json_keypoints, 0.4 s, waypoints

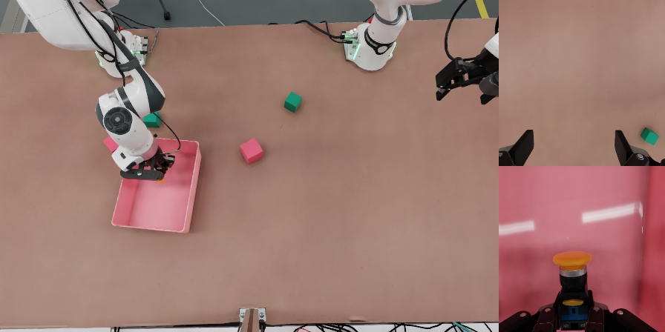R 493 -304 60, 0 -1 -100, -7 -100 1, 29. L 511 465 494, 4 -1 -100, -14 -99 0, 89. Camera 849 24 1054, -33 -1 -94, 2 100 -2
{"right": {"points": [492.4, -303.6, 179.9, 494.3, -280.0, 59.8, 490.8, -328.4, 60.0]}, "left": {"points": [506.4, 466.5, 613.5, 503.4, 411.7, 493.8, 518.9, 519.3, 493.4]}}

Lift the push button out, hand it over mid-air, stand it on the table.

{"right": {"points": [469.2, -297.2, 271.4, 479.9, -284.8, 152.1, 483.3, -304.9, 152.0]}, "left": {"points": [468.6, 373.2, 589.4, 468.1, 314.7, 472.4, 513.9, 408.1, 471.8]}}
